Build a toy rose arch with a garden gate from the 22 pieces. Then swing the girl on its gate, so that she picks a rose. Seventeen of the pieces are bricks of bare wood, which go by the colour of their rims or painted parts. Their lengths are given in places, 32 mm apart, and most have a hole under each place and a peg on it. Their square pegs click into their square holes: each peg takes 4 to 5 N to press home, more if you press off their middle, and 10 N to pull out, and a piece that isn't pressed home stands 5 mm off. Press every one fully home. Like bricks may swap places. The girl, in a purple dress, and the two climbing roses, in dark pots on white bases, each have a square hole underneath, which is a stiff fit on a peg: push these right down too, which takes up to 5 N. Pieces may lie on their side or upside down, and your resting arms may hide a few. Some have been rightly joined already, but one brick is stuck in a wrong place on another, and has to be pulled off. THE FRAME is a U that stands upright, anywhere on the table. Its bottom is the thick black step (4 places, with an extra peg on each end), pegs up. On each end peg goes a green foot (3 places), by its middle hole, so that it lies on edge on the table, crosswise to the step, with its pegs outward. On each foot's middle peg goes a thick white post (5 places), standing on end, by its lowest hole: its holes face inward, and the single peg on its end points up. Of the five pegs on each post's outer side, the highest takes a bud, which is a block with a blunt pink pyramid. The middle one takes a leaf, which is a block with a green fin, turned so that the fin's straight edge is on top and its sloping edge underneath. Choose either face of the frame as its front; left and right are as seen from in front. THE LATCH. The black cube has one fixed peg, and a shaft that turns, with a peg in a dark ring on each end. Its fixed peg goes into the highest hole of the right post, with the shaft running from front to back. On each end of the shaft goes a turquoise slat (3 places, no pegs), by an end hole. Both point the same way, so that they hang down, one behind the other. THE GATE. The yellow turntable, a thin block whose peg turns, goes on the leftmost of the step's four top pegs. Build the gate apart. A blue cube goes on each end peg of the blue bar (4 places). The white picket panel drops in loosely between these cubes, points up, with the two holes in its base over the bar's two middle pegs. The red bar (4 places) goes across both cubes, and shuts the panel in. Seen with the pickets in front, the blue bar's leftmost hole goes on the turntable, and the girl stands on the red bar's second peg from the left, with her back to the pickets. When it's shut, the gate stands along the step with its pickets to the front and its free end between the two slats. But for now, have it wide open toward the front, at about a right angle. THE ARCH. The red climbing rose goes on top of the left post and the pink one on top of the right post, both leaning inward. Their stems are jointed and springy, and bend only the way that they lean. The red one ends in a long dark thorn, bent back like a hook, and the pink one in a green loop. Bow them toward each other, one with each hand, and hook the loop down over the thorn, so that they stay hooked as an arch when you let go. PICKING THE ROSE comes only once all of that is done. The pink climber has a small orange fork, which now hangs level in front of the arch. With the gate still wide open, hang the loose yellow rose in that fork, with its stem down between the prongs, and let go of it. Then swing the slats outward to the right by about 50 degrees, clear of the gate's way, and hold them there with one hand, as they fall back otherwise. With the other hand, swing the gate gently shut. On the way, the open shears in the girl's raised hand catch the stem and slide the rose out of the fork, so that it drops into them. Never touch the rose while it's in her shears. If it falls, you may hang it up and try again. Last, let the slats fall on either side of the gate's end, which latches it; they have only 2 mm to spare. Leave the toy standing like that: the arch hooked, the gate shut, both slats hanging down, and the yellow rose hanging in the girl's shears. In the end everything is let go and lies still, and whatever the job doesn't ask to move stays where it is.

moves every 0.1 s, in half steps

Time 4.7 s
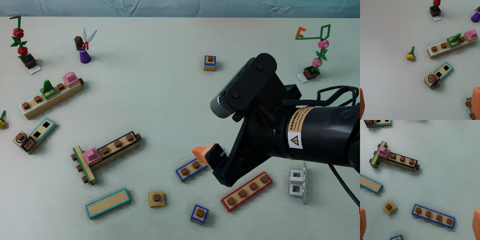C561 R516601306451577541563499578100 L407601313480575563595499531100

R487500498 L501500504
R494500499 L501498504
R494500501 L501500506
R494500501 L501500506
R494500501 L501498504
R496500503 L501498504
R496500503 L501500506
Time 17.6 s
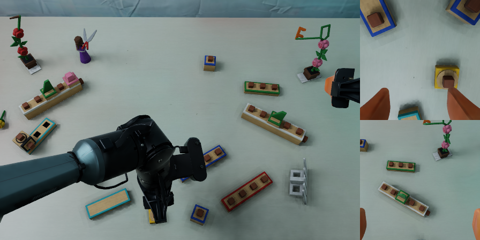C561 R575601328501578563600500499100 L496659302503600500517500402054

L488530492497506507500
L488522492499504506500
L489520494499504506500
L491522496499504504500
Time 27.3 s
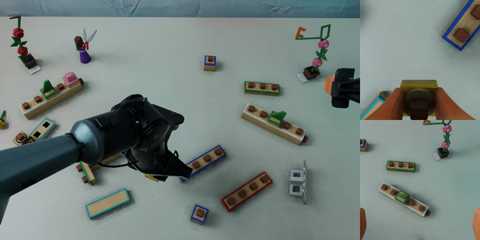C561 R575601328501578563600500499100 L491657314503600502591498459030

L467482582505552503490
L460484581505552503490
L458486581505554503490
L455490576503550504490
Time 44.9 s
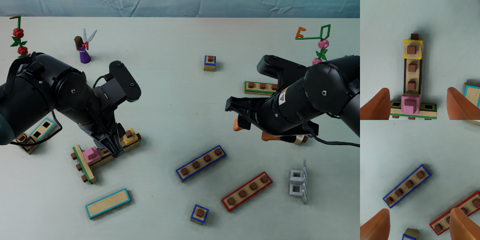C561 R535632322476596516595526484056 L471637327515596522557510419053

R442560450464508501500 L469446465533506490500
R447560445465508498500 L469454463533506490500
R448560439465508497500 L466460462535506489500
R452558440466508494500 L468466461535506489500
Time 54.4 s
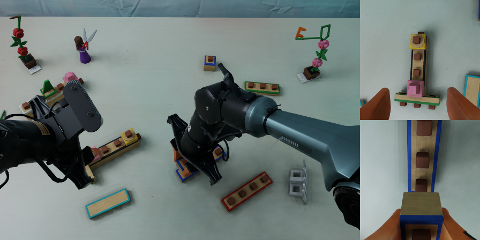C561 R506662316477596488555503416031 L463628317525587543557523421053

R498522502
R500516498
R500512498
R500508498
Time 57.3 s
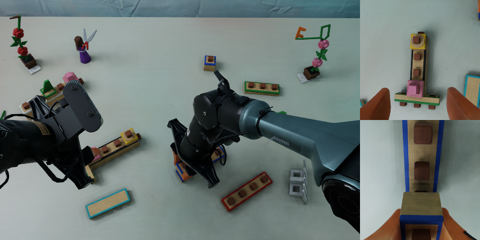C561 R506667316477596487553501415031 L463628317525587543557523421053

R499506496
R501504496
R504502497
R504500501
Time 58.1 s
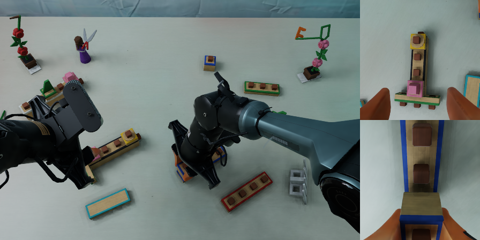C561 R507669316477596486554501416031 L463628317525587543557523421053

R494498503
R496498501
R496498501
R496498501
R496498501
hold
R496498501
R498498500
R498498500
R496498501
R498498500
hold
R498498498
R498498500
R498498500
R498498500
R498498498
R498498500
R498498498
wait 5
R500502500
R500504500
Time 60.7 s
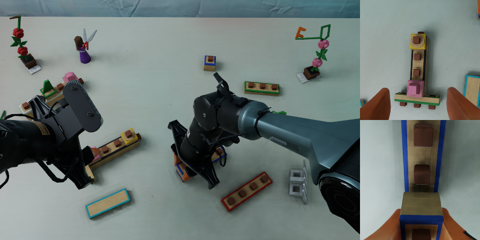C561 R507669316477596487554501416031 L463628317525587543557523421053

R500508502
R502510502
R506516499498500498490
R509520496495500497490
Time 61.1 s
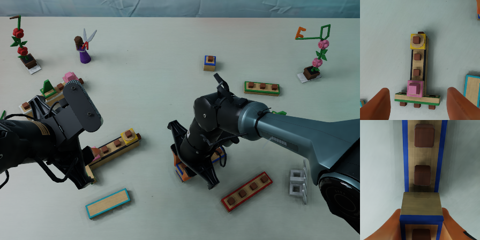C561 R506669316476596487554502416031 L463628317525587543557523421053

R513526493495500495490
R515530491495498493490
R519534490492498491490
R520536488492498489490
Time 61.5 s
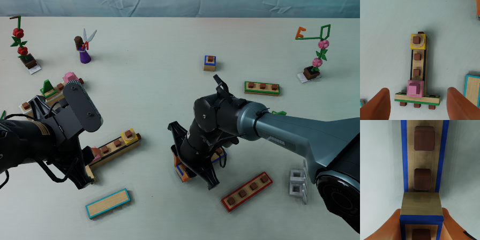C561 R507670316476596487554502416031 L463628317525587543557523421053

R520530488492498491490
R518530488492498491490
R518530488492498491490
R518530488492498491490
R515522493495500493490
R509512496497500496490
R504504499498500498490
R500496502500500500490
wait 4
R500498502500502500523
R500498502500502500523
R500498502500500500519
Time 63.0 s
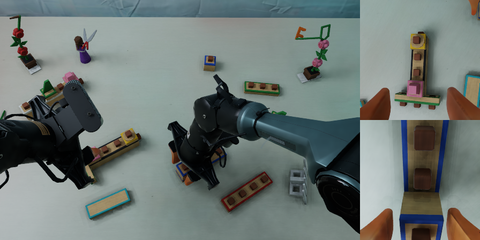C561 R507670316476596487554502416052 L463628317525587543557523421053

hold
hold
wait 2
R505478505
R509458506
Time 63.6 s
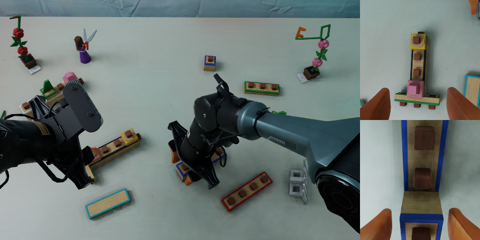C561 R507669316476596486554501416053 L463628317525587543557523421053

R523438522506498497500
R533428536511496494500
R545452557522492486500
R552478570528488478500
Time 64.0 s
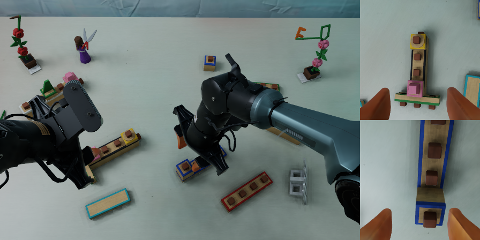C561 R511660323480598492556505418053 L463628317525587543557523421053

R542494559525490481500
R541500564527488481500
R540506574528486478500
R532506563525488481500
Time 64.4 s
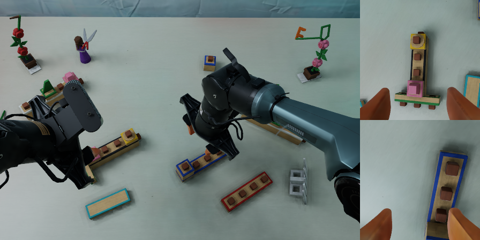C561 R518660332491599504563509423053 L463628317525587543557523421053

R534506571527488481500
R533506579531484480500
R527504566526486485500
R526502572527484483500
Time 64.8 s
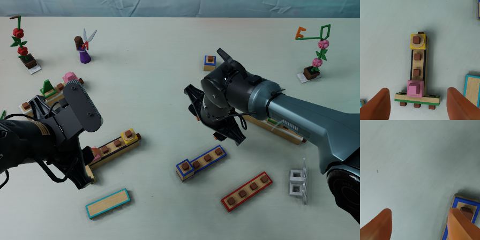C561 R522660342500598518570513430053 L463628317525587543557523421053

R527500580529480480500
R520500563523484483500
R519498570525482483500
R519496578529478480500
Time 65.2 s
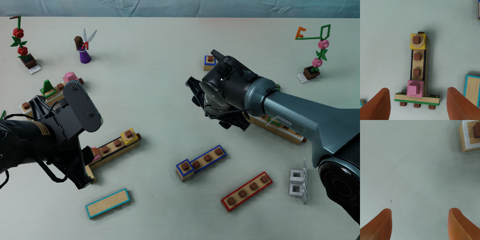C561 R526660352507595530578514439053 L463628317525587543557523421053

R517494590532472478500
R516492593534470477500
R509490592532466478500
R505490589532466476500
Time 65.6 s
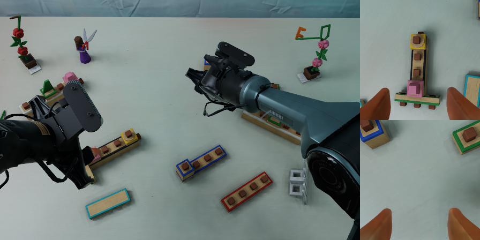C561 R528660365512587547588513455053 L463628317525587543557523421053

R498492586530464476500
R493494583528462476500
R487498580526460479500
R483500572523462479500
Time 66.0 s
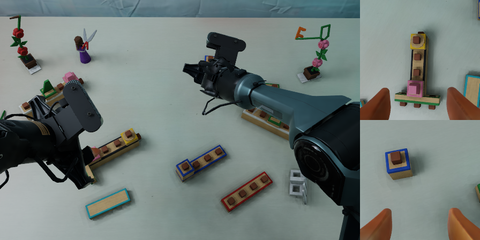C561 R527660378511578561597506475053 L463628317525587543557523421053

R486500556517472484500
R488506543512478490500
R491510536509484492500
R490512534507486495500
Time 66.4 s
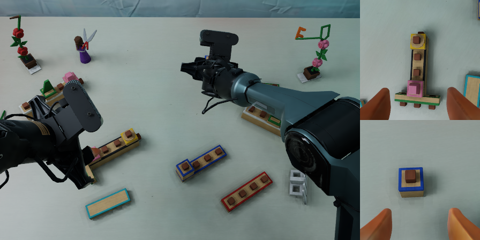C561 R526661384508574567599501486053 L463628317525587543557523421053

R491510530507488495500
R492506524506490497500
R496506519504494497500
R497506519
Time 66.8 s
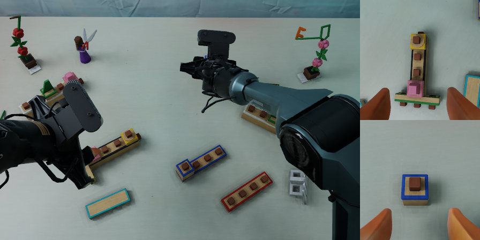C561 R525663387507573568599500490053 L463628317525587543557523421053

R497508519
R497510519
R497508515
R498504511
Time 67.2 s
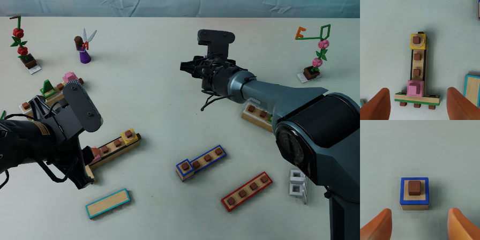C561 R526665389507573568599500489053 L463628317525587543557523421053

R497500507
R497498507
R495498507
R495498507
R497498507
R497498505
R497498505
R497498505
R497498505
R497498505
R497498505
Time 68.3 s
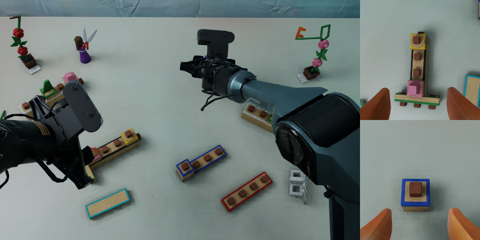C561 R525665389507572569600500490053 L463628317525587543557523421053

R499500504
hold
R497510515
R492518522
R494518520
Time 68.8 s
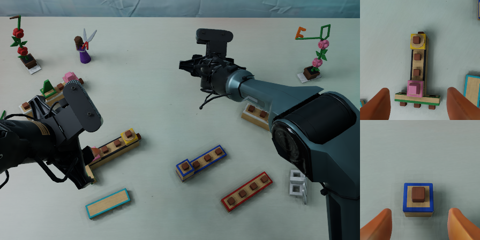C561 R525666391507572569600500490053 L463628317525587543557523421053

R497518519
R499516518
R501510514
R500510512
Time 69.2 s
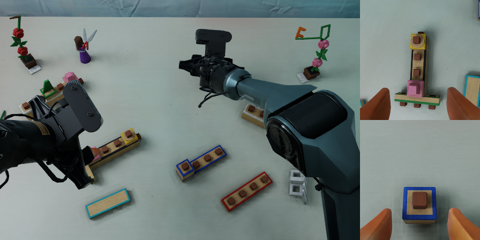C561 R525669394507572569600500490053 L463628317525587543557523421053

R498510513
R499510515
R500510512
R500508510
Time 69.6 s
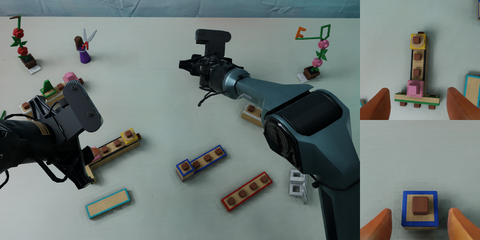C561 R525671395507572569600500490053 L463628317525587543557523421053

R500506510
R500506510
R499504506500496498484
R499502504500496500484
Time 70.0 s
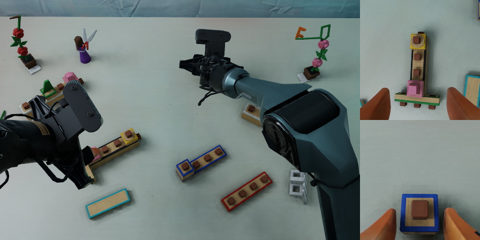C561 R525672396507572569600499491042 L463628317525587543557523421053

R498500502500498500492
hold
hold
hold
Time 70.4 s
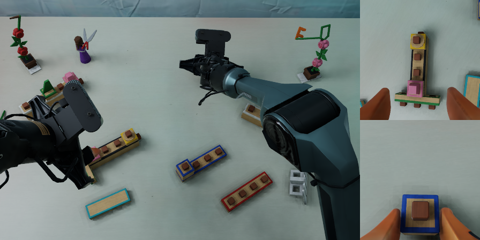C561 R525672396506572569600500491038 L463628317525587543557523421053

R498500502500498500462
R498500500500498500462
R500500500500500500470
R500500500500500500470
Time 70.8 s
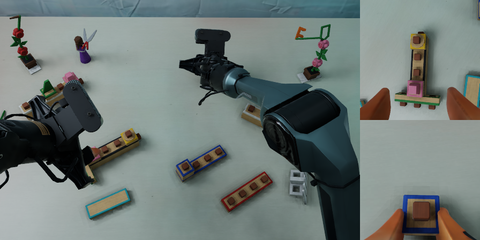C561 R525671396506572569600499492031 L463628317525587543557523421053

R500500500500500500470
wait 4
R500482500
R500462500
R497434486500496500490
R495406474502492502490
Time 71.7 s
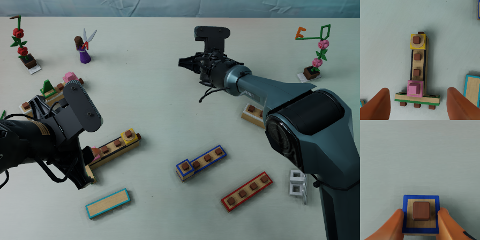C561 R524667396504573569600499494031 L463628317525587543557523421053

R493410451500486500490
R489432431498480498490
R487456423496478499490
R484470417496476499490
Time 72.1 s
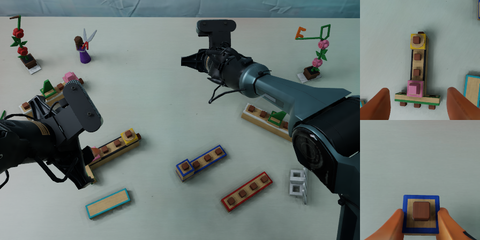C561 R524655386499573568600498504031 L463628317525587543557523421053

R482474414496474501490
R480476416496474503490
R484480414497472505490
R485486411497472505490
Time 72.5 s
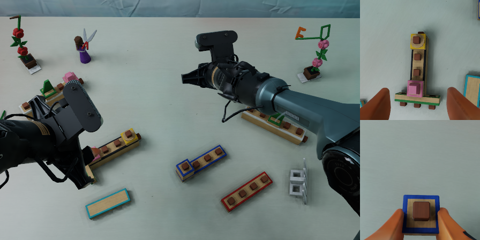C561 R522652372489575565598499518031 L463628317525587543557523421053

R485490411497474505490
R487494411499474504490
R489498408499474504490
R489500412497476505490
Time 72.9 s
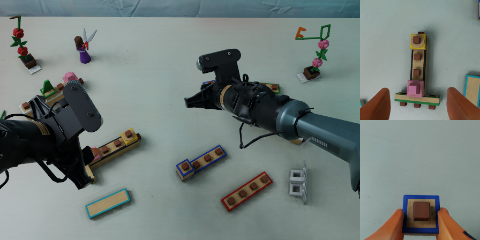C561 R521652358480576562595500532031 L463628317525587543557523421053

R493502412497476505490
R495506409499476506490
R495508411499476506490
R498510413501476508490
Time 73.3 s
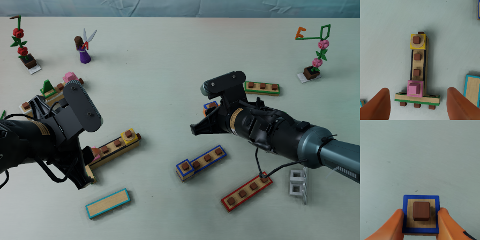C561 R522653343471577557590502543031 L463628317525587543557523421053

R500512413503476507490
R501512418503478507490
R505514430505484505490
R510514445509488504490
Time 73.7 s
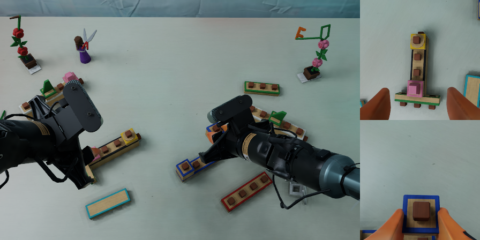C561 R524656331463576554585504553031 L463628317525587543557523421053

R508512458509492504490
R514510477510500500490
R517508491510504498490
R518506497509504496490
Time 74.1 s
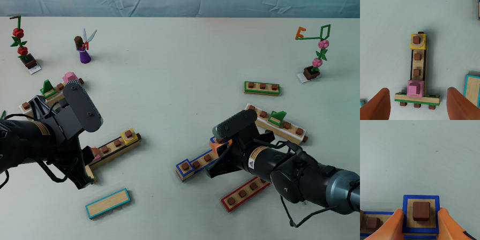C561 R526659327463574555584502554031 L463628317525587543557523421053

R514504497508504499490
R508508499506502499490
R502512500
R500516498
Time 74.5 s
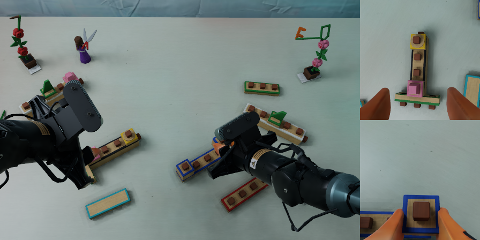C561 R527660327464573558584499554031 L463628317525587543557523421053

R501520496
R501518494
R501512494
R501508494
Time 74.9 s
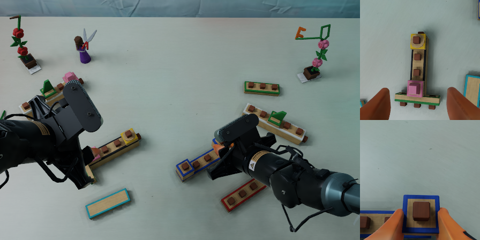C561 R527661328464573559585499553031 L463628317525587543557523421053

R501506496
R501506494
R501506494
R501506494
R501506494
R501506494
R501506494
R501506496
R501506496
R501506496
R501506496
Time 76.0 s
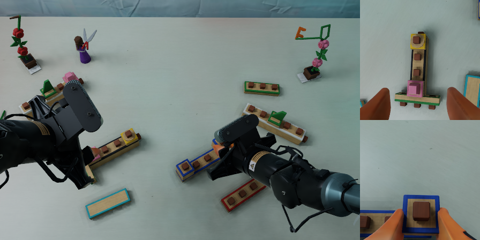C561 R527661327464573559585499553031 L463628317525587543557523421053

R501504496
R499504496
R499504496
R499504496
R502504498
R502504498
R502504498
R499504496
R499504496
R499504496
R502504498
R502504498
R501504496
R499504496
R499504496
R502504498
R502504498
R502504498
R499504496
R499512496
R499518496
R500518498
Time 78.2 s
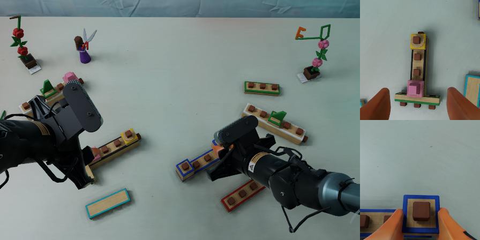C561 R527663327464573558585499553031 L463628317525587543557523421053

R499514496
R499512496
R499514496
R497512494
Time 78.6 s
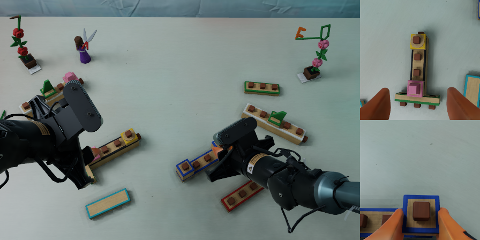C561 R527664327464573558585499553031 L463628317525587543557523421053

R495510493
R499508492
R505508493
R509508496
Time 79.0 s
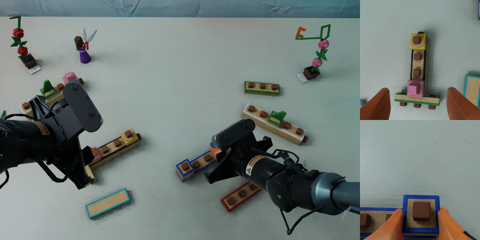C561 R526665327463572559584499554031 L463628317525587543557523421053

R510508498
R508508500
R505508503
R500508500
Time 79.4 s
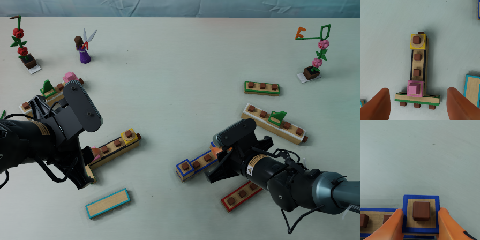C561 R527665327463572559584499554031 L463628317525587543557523421053

R498508498
R499510496
R503510493
R505510493
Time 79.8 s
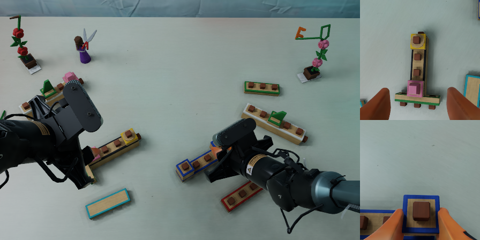C561 R526665328463571559584499554031 L463628317525587543557523421053

R505510493
R505510493
R505510493
R505510493
R503510493
R503510493
R505510493
R505510493
R505510493
R505510493
R505510493
R505510493
R505510495
R505508495
R503508495
R503508493
R503508493
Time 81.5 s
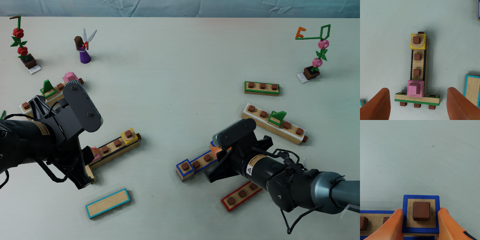C561 R526665328463571560584499553031 L463628317525587543557523421053

R505508495
R505508495
R503508495
R503508493
R503508493
R503508493
R503508493
R505498493
R506488491
R506490491
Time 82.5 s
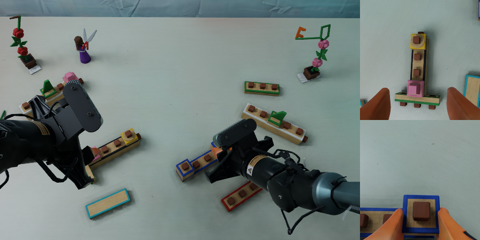C561 R527665327464573558585499553031 L463628317525587543557523421053

R503490493
R500492500
R496492503
R496494503
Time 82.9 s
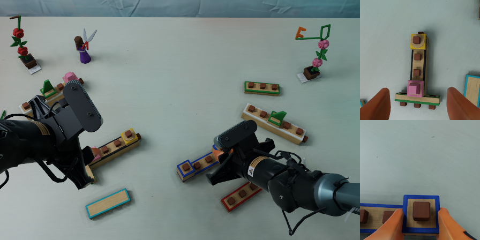C561 R528666326465574557585499553031 L463628317525587543557523421053

R497498505
R501496504
R504494499
R502492500
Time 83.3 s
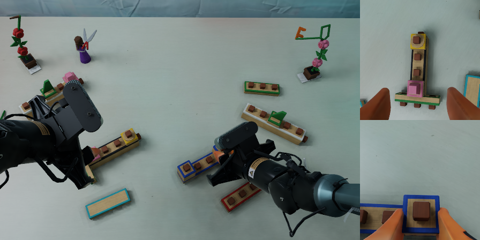C561 R528666326464574558585499553031 L463628317525587543557523421053

R500492500
R497492505
R493492507
R490492510
R486492513
R488492514
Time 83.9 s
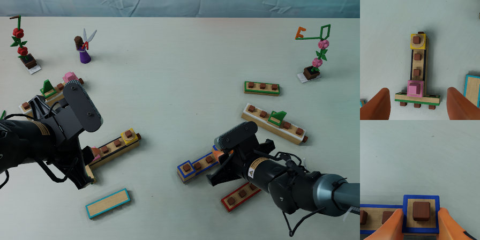C561 R528666326464573558585499553031 L463628317525587543557523421053

R492492514
R498492509
R499492504
R502492502
